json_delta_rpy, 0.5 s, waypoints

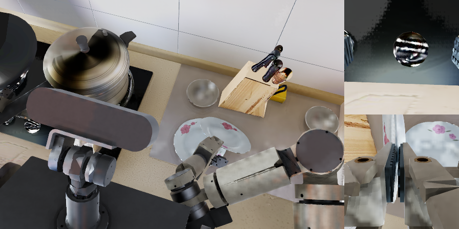R 378 -162 144, 61 -18 -77, -73 24 -64, 3. L 320 447 83, 28 -1 -96, 3 -100 2, 76. Camera 17 -146 999, 43 14 -89, 30 -95 0

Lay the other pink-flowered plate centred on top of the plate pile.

{"right": {"position": {"x": -15.8, "y": 48.7, "z": 9.6}, "rotation": {"roll": -1.9, "pitch": -1.6, "yaw": 20.4}, "grip": 0.00}}
